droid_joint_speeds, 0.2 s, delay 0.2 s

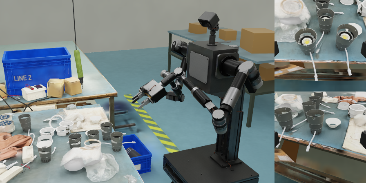R joints 118 -111 -122 -99 -23 62 15, 609 63 177, 91 29 -28, 30 -95 0, 82. L joints -144 -63 160 -122 -7 94 -73, 692 252 234, 83 -2 -55, -2 -100 1, 82. Torso joints 495. Base. Head 8 40. Camera 1244 1689 870, -34 -88 -34, -93 36 0

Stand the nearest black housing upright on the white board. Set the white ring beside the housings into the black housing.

[0.00, 0.00, 0.00, 0.00, 0.00, 0.00, 0.00, 0.01, 0.00, 0.00, 0.00, 0.00, 0.00, 0.00, 0.00, 0.01, 0.000, 0.049, -0.001, -0.01, 0.00, 0.00]
